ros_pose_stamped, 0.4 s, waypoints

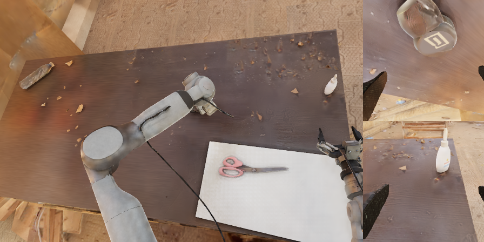R 538 -217 103, 96 12 -27, 12 -99 -2, 100. L 670 322 105, 42 37 -83, -68 74 -1, 100. Camera 162 14 1018, 37 32 -87, 14 -95 -29
right_pose: {position: {x: 0.5377, y: -0.2171, z: 0.1031}, orientation: {x: -0.795, y: -0.041, z: -0.603, w: 0.046}}
right_gripper: {position: 0.1004}
left_pose: {position: {x: 0.6696, y: 0.3215, z: 0.1048}, orientation: {x: -0.348, y: 0.890, z: 0.102, w: 0.275}}
left_gripper: {position: 0.1001}

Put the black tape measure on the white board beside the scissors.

left_pose: {position: {x: 0.6593, y: 0.3261, z: 0.0981}, orientation: {x: -0.376, y: 0.884, z: 0.111, w: 0.254}}
left_gripper: {position: 0.1004}
